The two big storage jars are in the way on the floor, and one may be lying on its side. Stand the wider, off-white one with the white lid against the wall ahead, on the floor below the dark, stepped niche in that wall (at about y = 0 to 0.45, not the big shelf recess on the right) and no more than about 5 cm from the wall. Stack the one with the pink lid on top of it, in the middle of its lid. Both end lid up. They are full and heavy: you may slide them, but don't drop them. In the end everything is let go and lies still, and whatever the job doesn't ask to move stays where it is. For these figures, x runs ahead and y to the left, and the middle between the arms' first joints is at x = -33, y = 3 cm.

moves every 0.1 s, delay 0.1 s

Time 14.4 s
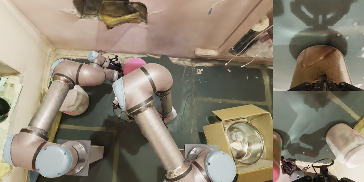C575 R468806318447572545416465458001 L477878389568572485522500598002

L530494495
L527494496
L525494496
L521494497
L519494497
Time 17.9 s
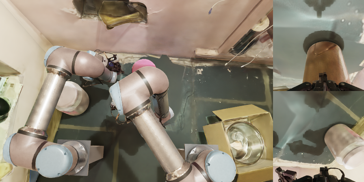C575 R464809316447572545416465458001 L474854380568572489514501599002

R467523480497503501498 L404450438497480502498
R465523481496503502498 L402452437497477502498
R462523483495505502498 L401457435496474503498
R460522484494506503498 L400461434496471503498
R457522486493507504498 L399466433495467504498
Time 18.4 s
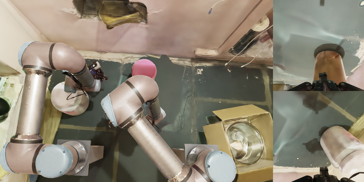C575 R454815311447572544416462462001 L445839363568574502493504600002

R455521488491508504498 L398470432495464504498
R453521490490509505498 L397474432494461504498
R451520491489510506498 L397478431494458504498
R449520492489511506498 L398481432494457504498
R448519493488511506498 L399484432493455504498
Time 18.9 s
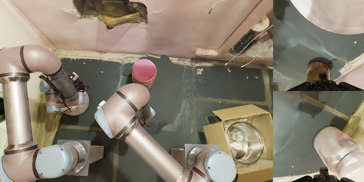C575 R440821308447573542415455473001 L414830344560577522456508590002

R448519494488511506498 L400486432493455504498
R448518495487511506498 L400487432493454504498
R445521494487511507498 L400492433493454504498
R442523493488512507498 L401497434493454504498
R433531491488511506498 L404513439494456504498
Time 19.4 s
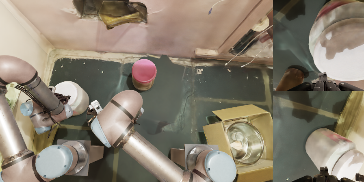C575 R426826307447575540416447487001 L386826327543581540423510563002

R425538488489511506498 L407529444494457504498
R420545486491509504498 L420548455494463504498
R418550484493507504498 L431561466495468503498
R425548485494505503498 L445564476496474502498
R433544485496504502498 L456562482497479502498
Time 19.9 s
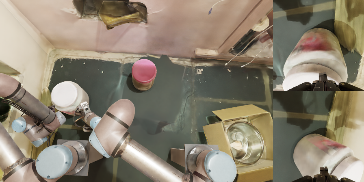C575 R402838304446575537420441503001 L356834312518585549403508522002

R448535488497503501498 L468552487497485501498
R460528490498502501498 L476542491498489501498
R474519493 L485528493498493501498
R485512495 L491518495499495500498
R492508497 L496511496
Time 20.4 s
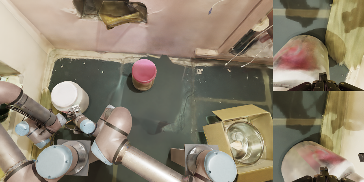C575 R386848302445575537421439507001 L347848309509586550400507507002

R497505498 L498507496
R499503498 L499505497
R500503498 L500503497
R501502499 L500502497
L500502498
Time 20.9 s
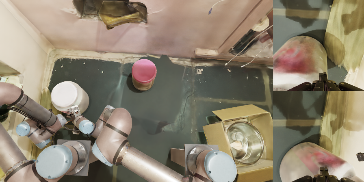C575 R385849301445575537421439507001 L346850308509586550400507505002

hold
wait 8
R496506500 L500506501500503500498
R494513499 L499514502500504500498
R490527498 L498527503500508500498
R487541496500499499498 L497540502500511500498
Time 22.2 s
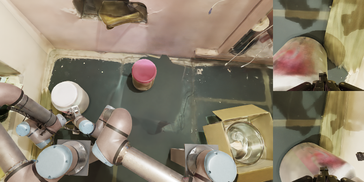C575 R384850301445575537421439507001 L346852308509587549400507506002

R484550494 L496549502500513500498
R482557494500498499498 L496555503500515500498
R484552497 L498551506500513500498
R487546501 L500545510500511500498
R491533504 L503532512500508500498
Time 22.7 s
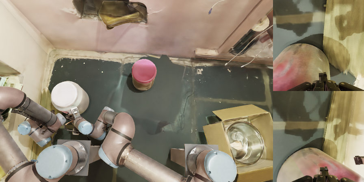C575 R380863301445575536421439507001 L345864309515587548402507518002

R495522507499500500498 L505522514500505500498
R499513508 L506512514500503500498
R501507509 L506506512
R503502509 L505501511
R504500509 L504499510
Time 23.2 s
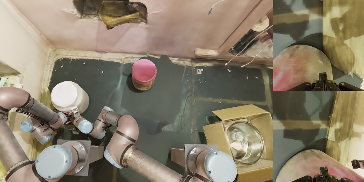C575 R378870302445576536421439506001 L345872313518587547403507524002

R504498508500501500498 L504497510500501500498
R504496508 L503495510
R502493509 L503494510500502500498
R502493509500502500498 L503493510
R502494510 L504493511
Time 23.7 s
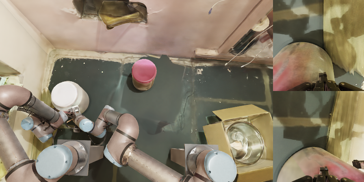C575 R379870305445576536421439507001 L347871316518587546403507525002

R502493510 L504493512501502499498
R502494511500502500498 L505494513501503499498
R503494513 L506494515501503499498
R503494515500503500498 L507495517501504500498
R504494517500503500498 L507495520501504500498
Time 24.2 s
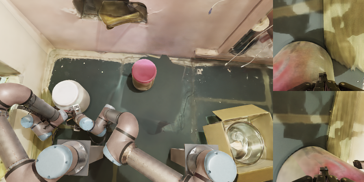C575 R381869308446576536421440508001 L348870319520587546404507527001

R505494520500504500498 L508495522501504500498
R506494522500504499498 L509495524501505500498
R507495525500504499498 L510495527501505499498
R508495527500504499498 L511495530501506499498
R509495529499505499498 L513495533501506499498
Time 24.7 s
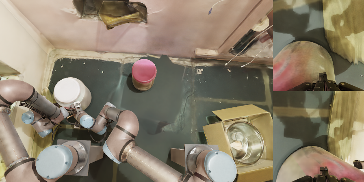C575 R382868313448576538421440511001 L351868325522586545405507532001

R511495531499505499498 L514495535501507499498
R512494533499506500498 L516495538501507500498
R513494535499506500498 L517495540501508500498
R514494537500506500498 L518495542501508500498
R514495538500506499498 L519495543501508499498
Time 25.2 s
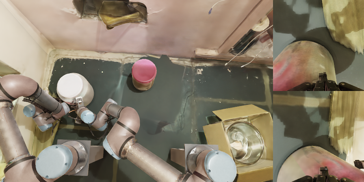C575 R386867322450577540421441516001 L355867335525586544408507539001

R514495538500506499498 L520495543501509499498
R515495539499506499498 L520495544501509499498
R515494539499506499498 L521495544501509499498
R515494539499506499498 L521495544501509499498
R516494539499507499498 L521495544501509499498
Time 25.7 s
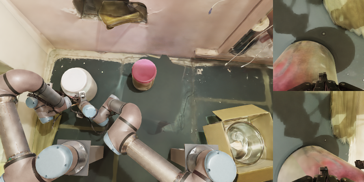C575 R391866333454578542421442521001 L361866347530586542412508547001

R516495538499507499498 L522495544501509499498
R517495538499507499498 L522495544501509499498
R517494539499507499498 L522495544502509499498
R517494539500506500498 L523495543502509499498
R517494539500506500498 L523495543502509499498
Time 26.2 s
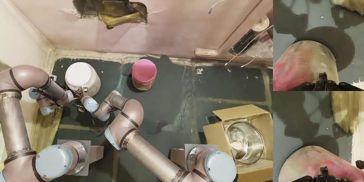C575 R397865343458579544422443527001 L367865360534585540417508555001

R517494539500506500498 L524494543501509499498
R517493539500507500498 L524494543501509499498
R518493539499507499498 L524494543501509499498
R518493539499507499498 L525495542501509499498
R519493539499507499498 L525495542501509499498
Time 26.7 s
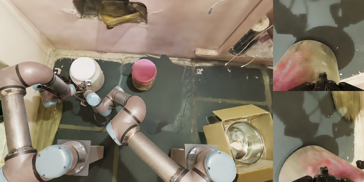C575 R402864354461580546424444532001 L374864372538584537422508562001

R519494538499506499498 L525495542501509499498
R519494538499506500498 L526495541501509499498
R519494538499506500498 L526494541501509499498
R519493537500506500498 L525494540501509499498
R518493536500506500498 L525494539501508499498
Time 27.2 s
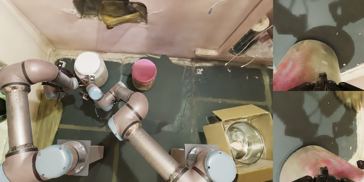C575 R408863363464580547425445537001 L381863383542584535427508568001

R518493534500506499498 L524495536501508499498
R517494532500506499498 L523495534501507499498
R516494529499505499498 L522495531501507499498
R515494527499505500498 L521496528501506499498
R513494525499504500498 L519496525501506499498
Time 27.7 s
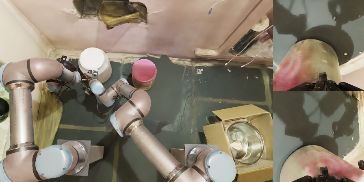C575 R414862373468581549427446542001 L388862393545583532433508574001

R511493523500504500498 L518497522500505499498
R510493522500504500498 L516497520500505499498
R509492520500503500498 L515498517500505499498
R508492518 L513498514500504499498
R506492516500502500498 L511498512500503500498
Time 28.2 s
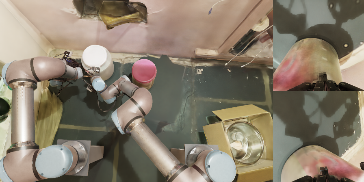C575 R418862379470582549428447545001 L393860401548583530437508578001

R505492514 L509498509
R504492512501502500498 L508498508500502500498
R504493511 L507498507
R504493510 L507497507
R504494509 L507497507500502499498
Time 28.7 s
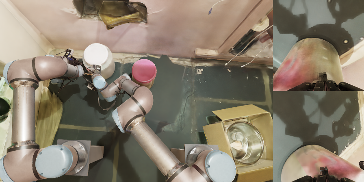C575 R420861382471582550429447546001 L395860404548583528440508579001

R503494509500502500498 L507497507
R502495507 L506497505
R501496505 L505497504
R501497504 L504498502
R500497503 L503498502
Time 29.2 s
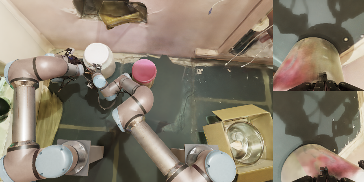C575 R421860384472582550430447547001 L396859405549583528441508580001

R500497503 L503499502
R500497503 L503499501
R500497503 L502499501
R500497503 L502499501
R500497503 L502499501
R500497502 L502499501
R500498502 L502499501
R500498502 L502499501
L502499501
L502499501
L502499501
R502491498 L499491499
R503484496 L497484497
R508469490501499501498 L492468493
R511458483 L486456490
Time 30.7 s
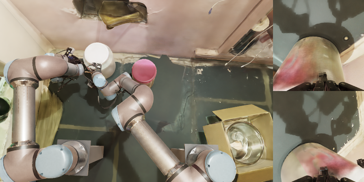C575 R421858384472582550430447548001 L397858405549582528441509580001

R527447477504491500514 L488448481
R542440473508485500506 L493444472
R561440470512476499513 L502447462
R574441468516470499513 L509452454
R584444468519465498509 L516457450
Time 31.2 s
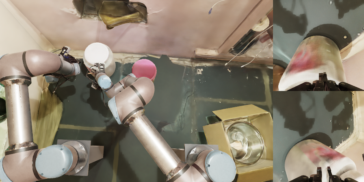C575 R431842378467579552425444537011 L394843399549583527441509580001

R589447469520462498513 L520460449
R591452474521461498516 L525464452501502499514
R592456478521460498515 L529467456502503499505
R593463486522460499516 L534471462502504498510
R593468492522460499515 L538474467503505497510
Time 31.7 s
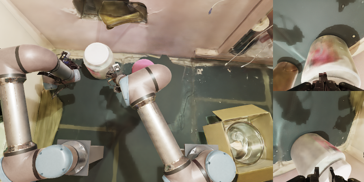C575 R457828370448570550418443494025 L400832384550582527442509581008

R594475499522460499516 L542478473504506496505
R594480504522460499515 L546481477504507495512
R595485511522460499516 L549484482505509494517
R596490515522460499515 L552486486505510493516
R597493520522460500516 L555488489505511492519
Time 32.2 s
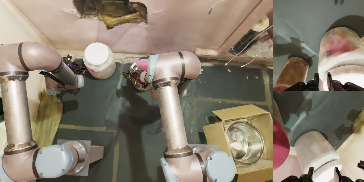C575 R483821369433562540427450454042 L411826376555579527447508584019

R597496523522460500515 L557490492506511492518
R599498526522460500516 L560493493506512492520
R601500528522459500515 L561495493506512492519
R604504529523457500516 L567499495506512491521
R606507530524456501515 L572503496506513491520
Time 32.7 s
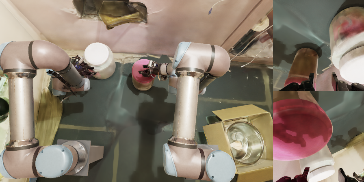C575 R512821376421558522452466419061 L430822373565572524459506591042

R605514529524455501515 L582511500507513491524
R603520528524454501514 L590517502507514490523
R593526524523457501512 L593524504507514491522
R582530520521460501511 L594529505506513491521
R567530515518465501508 L585529505505511492515
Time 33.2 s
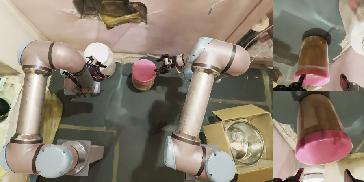C575 R537825383418557503485484402079 L454826373574564519473503596070

R551530509514472501506 L576528504504510493515
R535523506510480501500 L560523503503507495508
R523519503507486501500 L546518502503506496508
R514513501504491501500 L530512501502504497500
R507509500502495500500 L518507500501502498500
